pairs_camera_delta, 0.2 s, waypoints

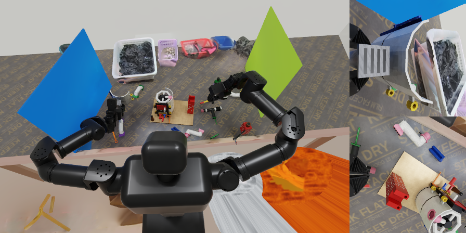R 211 -103 1149, -40 35 85, -41 -90 17, 0. L -365 -71 1285, -1 -47 88, 99 12 7, 34. Camera 1178, -1 -49 -87

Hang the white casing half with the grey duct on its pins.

R: position x=+0 y=+0 z=+0 rotation rx=+0.0 ry=-0.1 rz=+0.0 | L: position x=+14 y=-9 z=-6 rotation rx=-1.9 ry=+3.7 rz=+7.7 grip=-34
